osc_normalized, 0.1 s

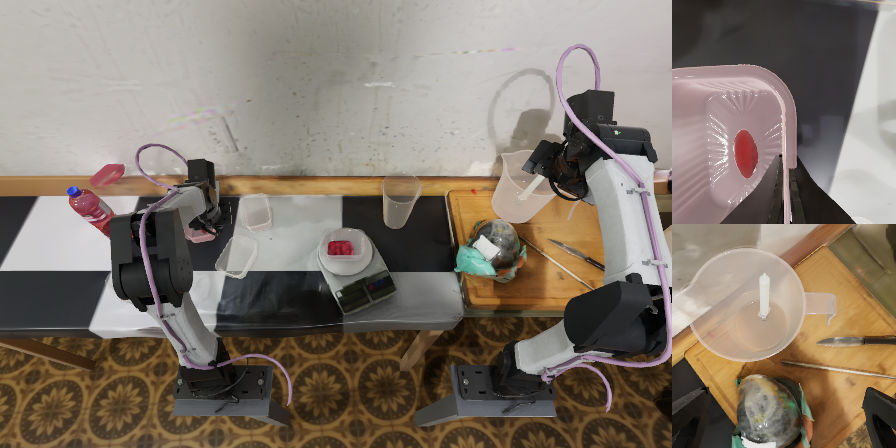R 355 -412 293, 42 -37 -83, -65 -76 1, 89. L 403 393 59, 33 21 -92, 21 -97 -14, 2. Camera -120 44 883, 53 2 -85, 0 -100 -2

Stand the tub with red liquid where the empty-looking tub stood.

[0.000, 0.000, 0.000, 0.000, 0.000, 0.000, -1.00, 0.000, 0.000, 0.000, -0.003, -0.007, 0.000, 1.00]
